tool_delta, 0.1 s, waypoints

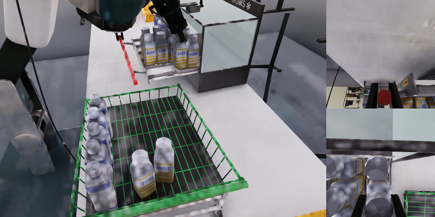R 54 326 828, 36 93 11, 28 0 -96, 36. L -239 445 1133, 15 82 -55, 96 0 27, 15. Camera 575, -2 63 77, 100 3 0

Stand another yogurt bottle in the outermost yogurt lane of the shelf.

R495500512500499499464 L499499500500499501485
